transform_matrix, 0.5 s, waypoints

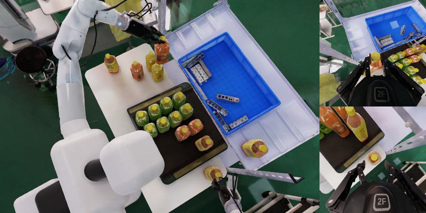R 503 -320 263, 26 34 -91, 79 -61 0, 65. L 539 475 536, 70 -23 -67, -32 -95 -1, 31. Camera 235 -75 1446, 13 24 -96, 89 -46 0
right matrix: 0.558 0.789 0.259 0.503 0.713 -0.615 0.337 -0.320 0.425 -0.003 -0.905 0.263; gripper: 0.065
left matrix: 0.636 -0.317 0.703 0.539 -0.217 -0.948 -0.231 0.475 0.740 -0.006 -0.672 0.536; gripper: 0.031

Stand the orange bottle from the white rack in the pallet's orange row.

right matrix: 0.557 0.789 0.259 0.503 0.713 -0.614 0.338 -0.320 0.426 -0.004 -0.905 0.263; gripper: 0.066
left matrix: 0.451 -0.721 0.527 0.465 -0.463 -0.693 -0.552 0.310 0.763 0.005 -0.646 0.531; gripper: 0.000
